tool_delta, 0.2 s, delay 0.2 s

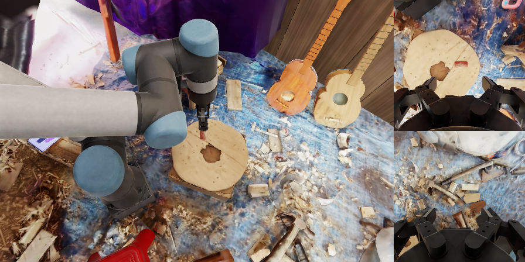R 299 442 -135, 2 100 -1, -20 -1 -98, 85. L 24 587 334, 6 100 -5, 1 5 100, 85. Camera 864, 0 90 43, 100 -1 0

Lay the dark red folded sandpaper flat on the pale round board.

done
